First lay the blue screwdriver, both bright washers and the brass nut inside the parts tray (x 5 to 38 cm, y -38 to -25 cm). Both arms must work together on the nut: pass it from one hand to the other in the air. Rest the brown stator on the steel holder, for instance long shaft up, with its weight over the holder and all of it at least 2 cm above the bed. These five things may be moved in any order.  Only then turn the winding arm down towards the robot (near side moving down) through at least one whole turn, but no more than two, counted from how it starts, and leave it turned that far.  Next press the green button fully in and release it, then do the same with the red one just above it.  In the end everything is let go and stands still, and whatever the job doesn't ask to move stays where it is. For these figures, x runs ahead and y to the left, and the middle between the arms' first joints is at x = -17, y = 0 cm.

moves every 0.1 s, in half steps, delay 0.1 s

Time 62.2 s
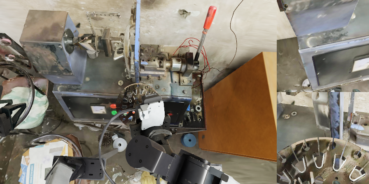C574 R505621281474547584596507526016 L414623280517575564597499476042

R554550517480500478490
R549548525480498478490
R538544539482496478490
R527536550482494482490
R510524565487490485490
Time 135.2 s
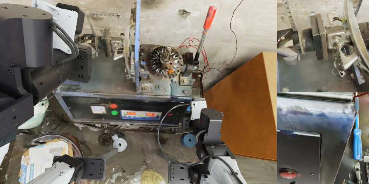C574 R552681283494579562600499510033 L471591306515568571598500479000

R443448513512518501500
R440444520516518500500
R438444522518520500500
R438448526518524502500
R439448530520526502500
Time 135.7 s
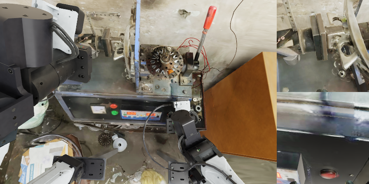C574 R537675283495577564600498510033 L471591306515568571598500479000

R437452534522528502500
R435452534524528504500
R432450541528530503505
R430452543528530503505
R430456545528532503500
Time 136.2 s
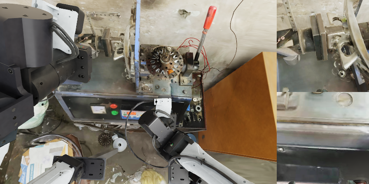C574 R520671287504573568600494500037 L471591306515568571598500479000

R430460543530534503500
R432462543530534503500
R432464541530534501500
R436464540530534501500
R436466540528534499500
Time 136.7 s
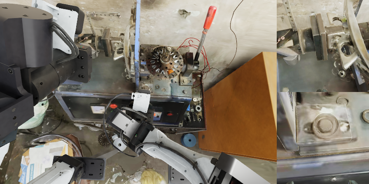C574 R502669295516564575599494484037 L471591306515568571598500479000

R437468536528532497500
R439468534528532495500
R443472534527530493505
R447474537527530493505
R476478524521522492500
